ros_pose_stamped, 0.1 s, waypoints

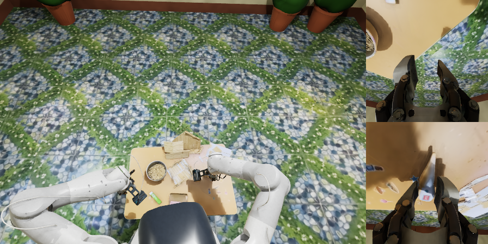R 400 -202 22, 0 -1 -100, 99 13 0, 27. L 288 268 124, 0 0 -100, -75 66 0, 35. Camera 72 -11 1275, 49 -1 -87, 1 -100 2
right_pose: {position: {x: 0.3996, y: -0.2025, z: 0.0222}, orientation: {x: 0.660, y: 0.752, z: -0.001, w: 0.004}}
right_gripper: {position: 0.0274}
left_pose: {position: {x: 0.2878, y: 0.2682, z: 0.1237}, orientation: {x: 0.409, y: -0.912, z: 0.000, w: 0.002}}
left_gripper: {position: 0.0346}

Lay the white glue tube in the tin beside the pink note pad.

right_pose: {position: {x: 0.3794, y: -0.1828, z: 0.0422}, orientation: {x: 0.656, y: 0.755, z: 0.002, w: -0.003}}
right_gripper: {position: 0.0205}
left_pose: {position: {x: 0.2876, y: 0.2681, z: 0.1236}, orientation: {x: 0.412, y: -0.911, z: -0.002, w: 0.000}}
left_gripper: {position: 0.0342}
